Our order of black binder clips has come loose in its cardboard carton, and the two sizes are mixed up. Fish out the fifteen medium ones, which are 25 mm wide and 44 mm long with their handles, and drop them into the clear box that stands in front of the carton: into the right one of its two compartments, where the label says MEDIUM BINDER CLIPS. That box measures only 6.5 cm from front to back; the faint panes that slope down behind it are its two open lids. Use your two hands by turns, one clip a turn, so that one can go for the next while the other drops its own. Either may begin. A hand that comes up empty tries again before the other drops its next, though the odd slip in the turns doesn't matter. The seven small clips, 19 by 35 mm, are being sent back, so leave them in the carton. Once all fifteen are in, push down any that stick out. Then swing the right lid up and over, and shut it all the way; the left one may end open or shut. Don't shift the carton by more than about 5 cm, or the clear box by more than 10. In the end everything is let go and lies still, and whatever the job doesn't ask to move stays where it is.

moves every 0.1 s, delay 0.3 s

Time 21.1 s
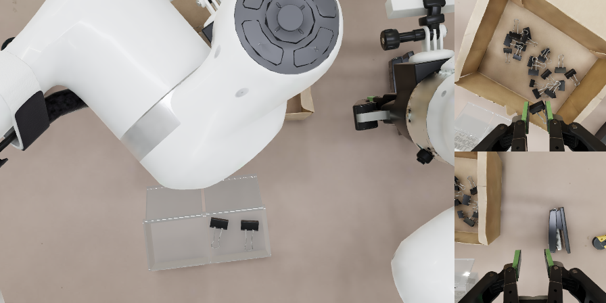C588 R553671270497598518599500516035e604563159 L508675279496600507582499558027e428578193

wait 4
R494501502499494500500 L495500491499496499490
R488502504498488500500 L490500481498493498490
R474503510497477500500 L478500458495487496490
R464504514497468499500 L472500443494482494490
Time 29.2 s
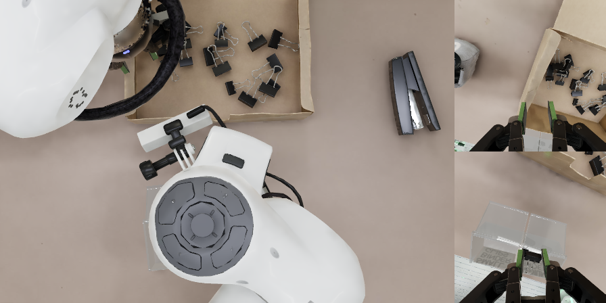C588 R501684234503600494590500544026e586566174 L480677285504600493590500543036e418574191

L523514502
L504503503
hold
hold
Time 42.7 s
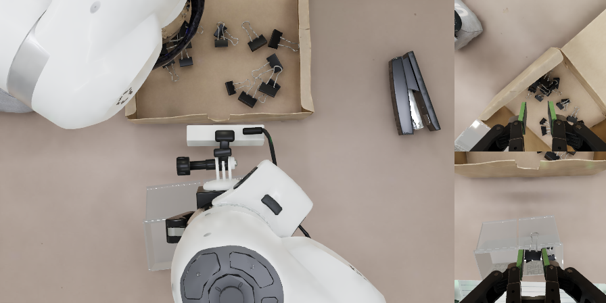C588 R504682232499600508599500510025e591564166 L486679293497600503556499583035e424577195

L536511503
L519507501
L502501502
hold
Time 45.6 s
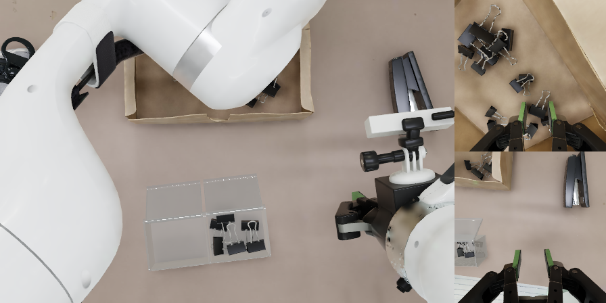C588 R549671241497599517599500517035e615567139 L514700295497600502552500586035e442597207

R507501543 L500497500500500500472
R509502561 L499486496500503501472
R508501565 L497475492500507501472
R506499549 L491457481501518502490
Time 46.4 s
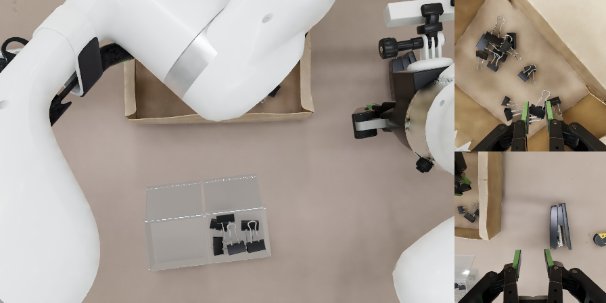C588 R553671268497599517599500517035e605563158 L513690292497600503563500578027e439591203

L491494487502514501490
L496500496501506500490
L498501499
hold
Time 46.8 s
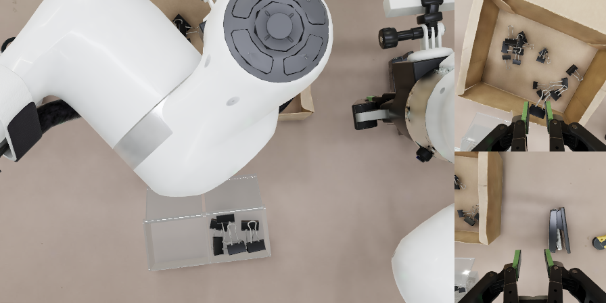C588 R553671270497599517599500517035e604563160 L506675279496600508590500544027e428577191

hold
hold
hold
hold
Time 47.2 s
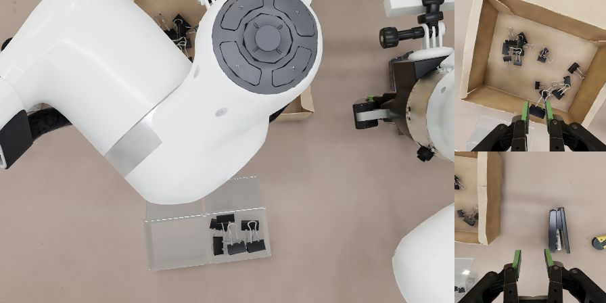C588 R553671270497599517599500517035e604563160 L505675278496599509591500541027e426576190

R500500500501500500465 L497500491501501501490
R500500500501500500465 L494500481
R500501503499495500468 L488500459503503501490
R500502507496490499478 L484500445504505501490
R490504517491478498487 L491507433504506501490
R478505525489469496500 L500512434504506501490
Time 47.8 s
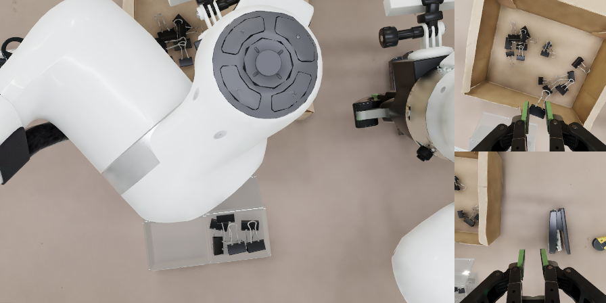C588 R553671271497598517598500519018e603563162 L504675273495599510592500539027e424574186

R455506530488465494500 L517520436504506501490
R441506530488464492500 L526521438505505501490
R430512525490468491500 L526516452504504501490
R432517523493472491500 L519512467503503501490
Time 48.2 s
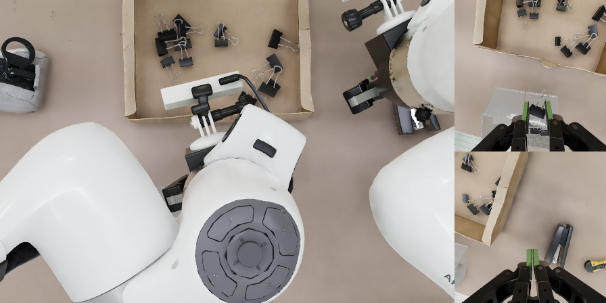C588 R548674278498600505585499553000e597565174 L503678246495599515595500530027e415567174

R442524514496483494500 L508505489
R447526505498493497500 L503502497
R469519502 L499500502
R484511500
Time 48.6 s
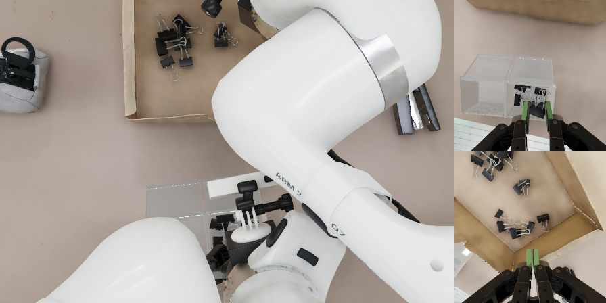C588 R520681287510599493554500584000e579576196 L512684227495598520597500525027e417567171

R497501501
hold
hold
hold
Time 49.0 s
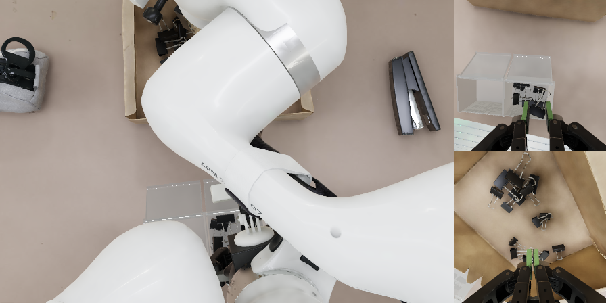C588 R509688288512599492550501586000e570583203 L512685227495598520597500525027e417567171

R501506500 L500499500500500500514
R502513499 L500499500500500500509
R503519499 L497500498500500500509
R503519500 L495500496
R503516500 L477497483500499500500
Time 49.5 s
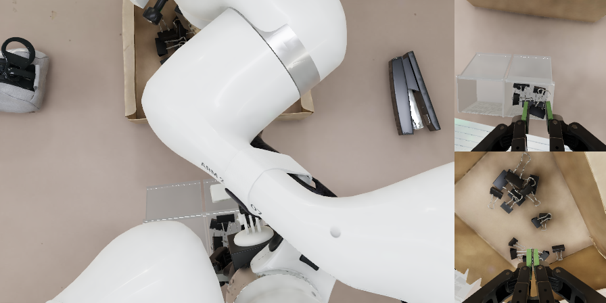C588 R509689288512599492551501586000e570584203 L512685227495598520597500525030e417567170

R502516499 L461493472499497500500
R501512499 L439481469499497499500
R501509500 L432470477499497499500
R502504500 L427470489498497499500
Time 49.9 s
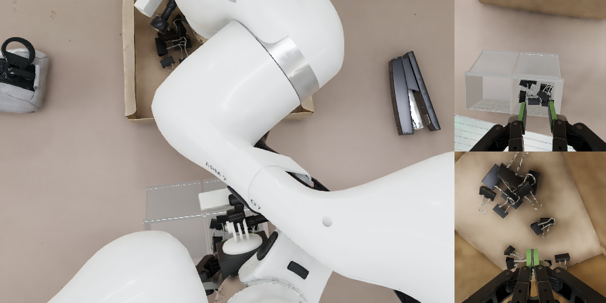C588 R510697288512599492551501586000e570585204 L506684223494598520597500526036e411566167

R503503499 L429476496498497500500
R509502496 L436489510498497500500
R515502492 L441496518498497500500
R518502491 L461501541
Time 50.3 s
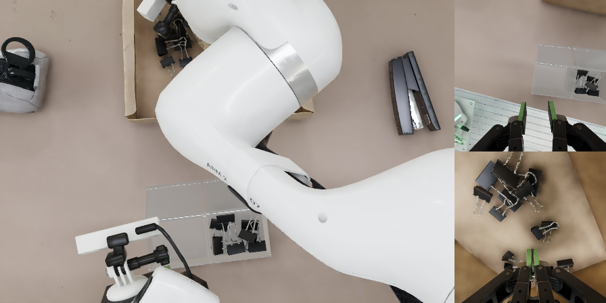C588 R510700287512599493551500586000e569585205 L482674216494598519595500530036e387565151

R515502492 L479500558
R508498496 L496500560
R504495498 L501501550
R501476502501499501500 L502498526
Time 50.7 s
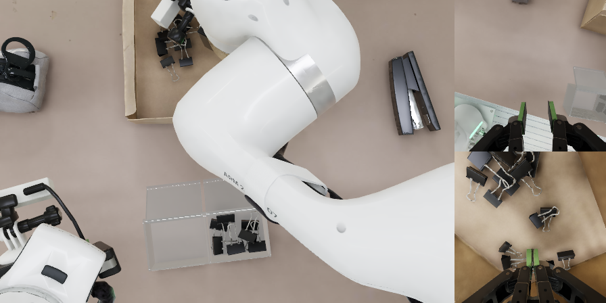C588 R515700285512599493551500586000e572583203 L457671228495599516594500534036e374570142

R502460504501498502500 L499498511
R516446513504492509500
R528446519506488515500
R533467519506489515500
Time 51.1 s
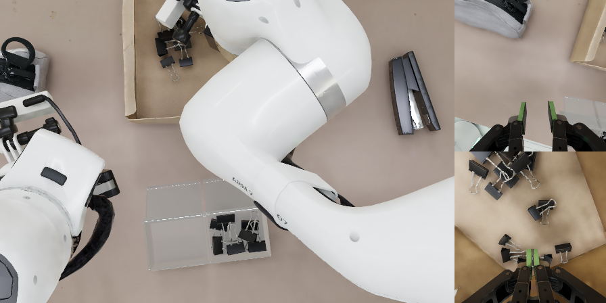C588 R516697285511599494550500586000e573581201 L457671244494599516594500534036e384566151

R524485511504491512500
R505505505502495506500
R502509502
R498505498
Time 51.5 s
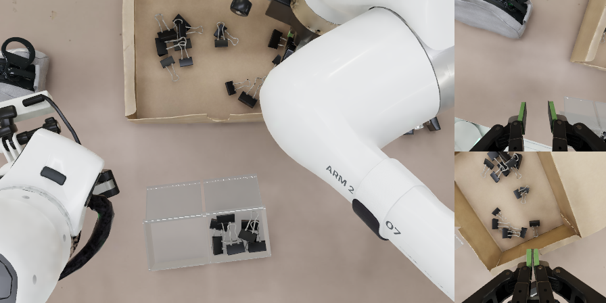C588 R526675293494600502537500593000e585572192 L457671245494599516594500534036e384566151

R499502500
hold
hold
hold
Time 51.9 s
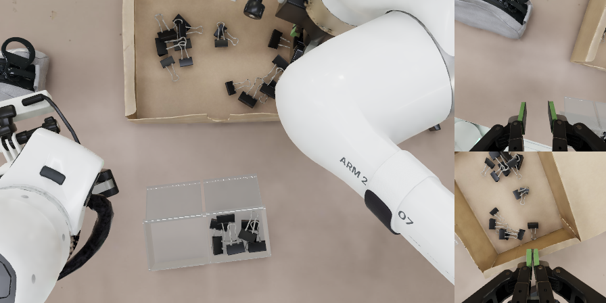C588 R527678293490599503534501594000e586571192 L457671245494598516594500534036e384566151

hold
R494500502501500496535 L500500503
R488501503501500492535 L499500505
R477516505501501487532 L495500524
R473530509501501484524 L492501540
R481531508501500488515 L489501556
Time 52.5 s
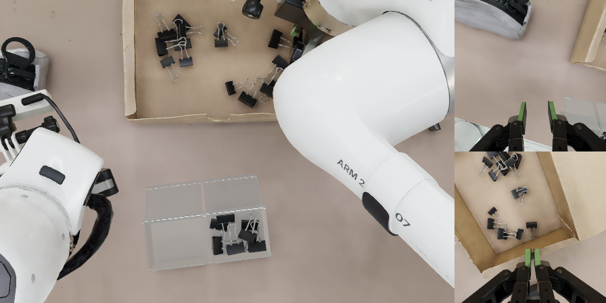C588 R526678294493600504534498594008e585572193 L457671245494598516594500534036e385565152

R491520505500500494506 L490502557
R503505502 L494500541
R502502500 L497501523
R499502499 L501500505
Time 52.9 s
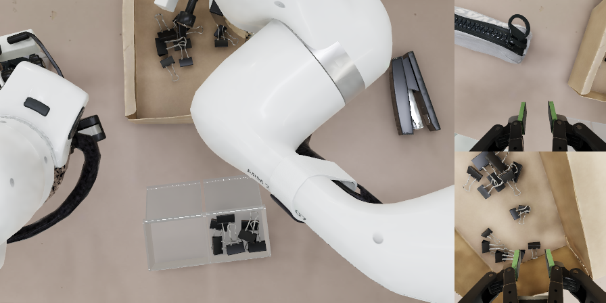C588 R517688296511599505533492594036e575580201 L453671262494598516594501534036e391564159

hold
hold
hold
hold
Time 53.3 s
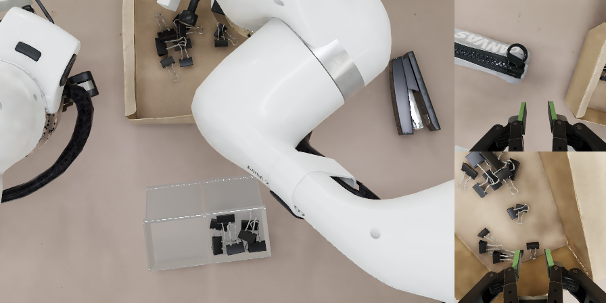C588 R518689296511599505533491594035e575580201 L451671271493598516594501534036e395564165

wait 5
R501506500
R501511500
R502516501
R502516501
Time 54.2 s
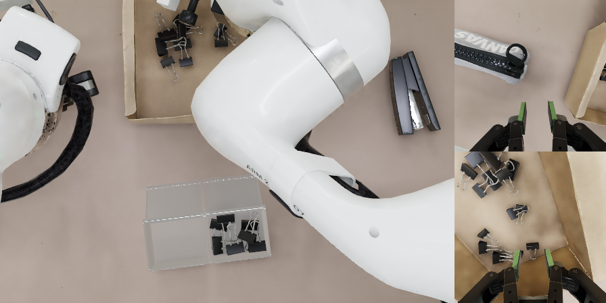C588 R518690296511599505533492594035e575581202 L451671271494598516594500534036e395564165

R502515501
R502514501
R502510501
R502507501
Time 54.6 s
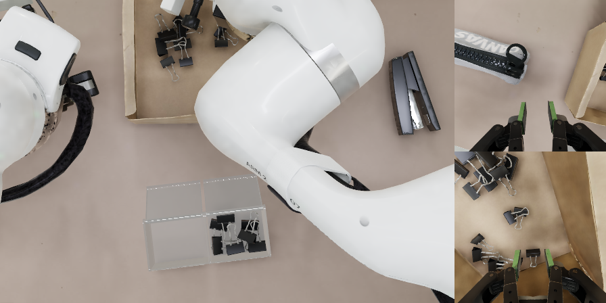C588 R518696297511599505533492594035e574582203 L451671271494598516594500534036e395564165

R501503500
hold
hold
hold
